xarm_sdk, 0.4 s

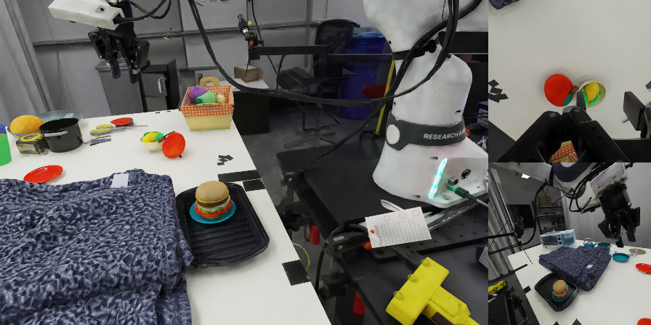R 543 -321 264, 7 -26 -96, 84 -50 20, 44. Camera 416 467 416, -16 -87 -46, -98 20 -5
arm.set_servo_cartesian([542.6, -321.3, 264.5, 168.1, 10.8, 57.1])
arm.set_gripper_position(425)

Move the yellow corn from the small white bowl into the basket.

arm.set_servo_cartesian([558.9, -432.2, 168.6, 174.5, 12.2, 43.5])
arm.set_gripper_position(433)
